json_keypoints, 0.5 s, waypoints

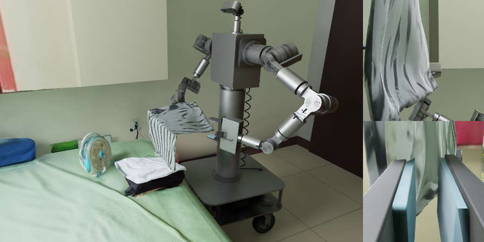R 318 -5 460, 12 99 7, 0 7 -100, 10. L 309 344 455, 49 -87 6, -3 5 100, 82. Camera 855 1408 923, -33 -88 -34, -94 35 0
{"right": {"points": [303.5, -124.2, 452.2, 318.2, -6.4, 475.2, 318.2, -4.4, 445.6]}, "left": {"points": [249.8, 448.3, 447.7, 307.8, 346.9, 505.5, 310.5, 341.5, 404.0]}}

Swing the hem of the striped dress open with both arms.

{"right": {"points": [303.6, -124.2, 452.1, 318.4, -6.1, 470.2, 318.4, -4.7, 450.3]}, "left": {"points": [252.7, 440.8, 413.5, 311.2, 345.0, 479.7, 313.8, 331.0, 379.0]}}
